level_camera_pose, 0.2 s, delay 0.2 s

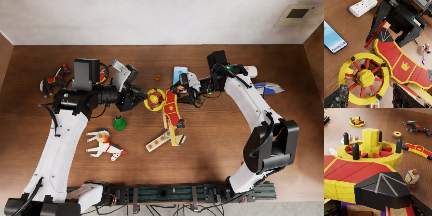R 54 638 327, -92 39 -9, -14 -11 98, 47. L -62 569 296, 78 53 33, 55 -35 -76, 44. Camera 860, 1 92 39, 100 -1 0
R514659332408539491486489598047 L485642324578553533555465424044

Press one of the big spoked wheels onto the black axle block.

R513660332408539491486490598001 L487643326556577529560487421045
